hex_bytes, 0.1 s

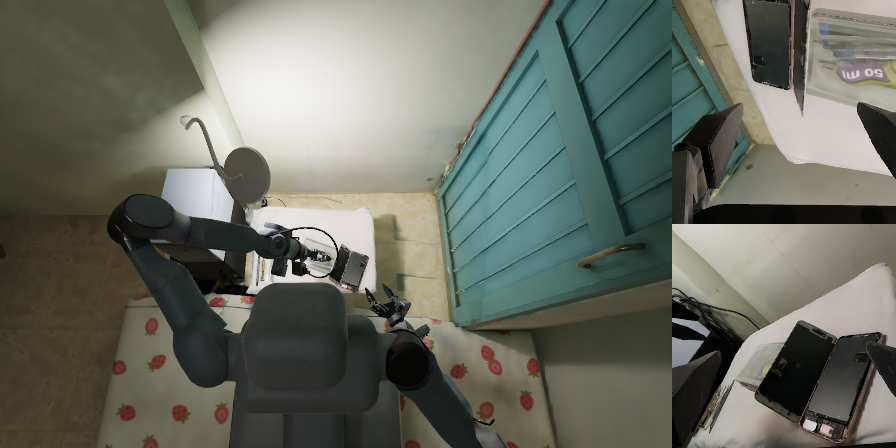R 155 1267 257, -47 15 87, 73 62 28, 93. L -37 1236 355, 49 86 10, -84 44 31, 74. Camera 1416, 1 93 37, 100 -1 0

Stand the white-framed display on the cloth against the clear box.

done
